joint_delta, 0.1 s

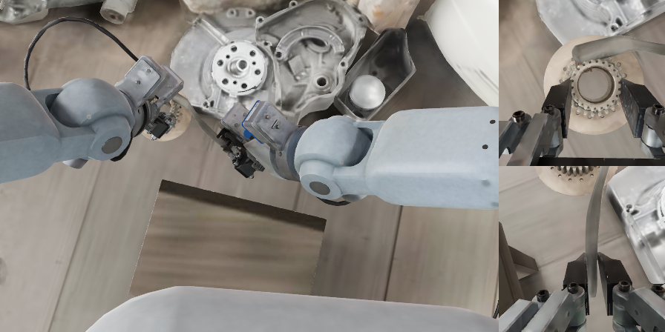R joints 6 67 -91 90 82 -15 17, 425 82 145, 28 50 -82, 87 -50 0, 11. L joints -5 -39 84 -97 -83 28 -25, 476 192 155, 41 -12 -91, -61 -78 -17, 38. Camera 90 20 1186, 28 2 -96, 8 -100 0

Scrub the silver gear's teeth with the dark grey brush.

R499522509485509493497489 L500500500500500500500482
